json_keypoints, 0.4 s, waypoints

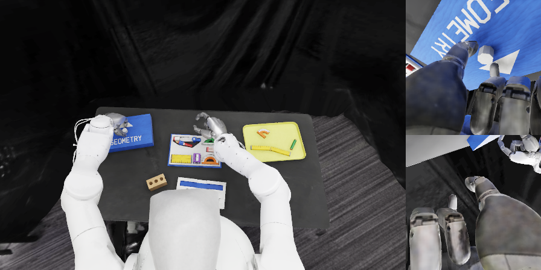R 643 -2 105, 37 78 -50, -93 33 -17, 29, tips -45 -78 198, -43 -113 198, -22 -77 99, -3 -78 93, 16 -85 82. L 630 364 58, -1 0 -100, 99 15 -1, 35, tips -50 71 198, -51 115 197, -28 75 100, -8 77 94, 9 86 86. Camera 78 -28 1154, 43 -1 -90, -1 -100 0
{"right": {"points": [598.2, -96.1, 165.1, 665.5, -10.1, 109.4, 619.9, 6.2, 101.2], "thumb": [-45.4, -77.5, 198.3], "index": [-43.3, -113.2, 197.7], "middle": [-22.3, -77.1, 98.7], "ring": [-2.7, -78.1, 93.0], "little": [15.9, -85.0, 82.5]}, "left": {"points": [631.2, 363.8, 178.4, 657.3, 368.4, 58.1, 602.7, 360.0, 58.6], "thumb": [-49.7, 70.7, 198.1], "index": [-50.6, 115.0, 197.5], "middle": [-27.6, 74.9, 99.9], "ring": [-7.9, 76.9, 94.0], "little": [9.4, 85.9, 86.2]}}

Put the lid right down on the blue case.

{"right": {"points": [598.1, -96.0, 165.1, 666.6, -10.6, 109.6, 618.8, 6.6, 101.0], "thumb": [-45.1, -78.2, 198.1], "index": [-43.0, -112.4, 197.5], "middle": [-22.3, -77.2, 98.6]}, "left": {"points": [631.6, 361.8, 173.2, 653.4, 365.5, 53.2, 609.5, 358.7, 53.2], "thumb": [-47.3, 75.5, 196.5], "index": [-48.4, 108.7, 195.7], "ring": [-7.8, 76.8, 94.2], "little": [9.4, 86.0, 86.1]}}
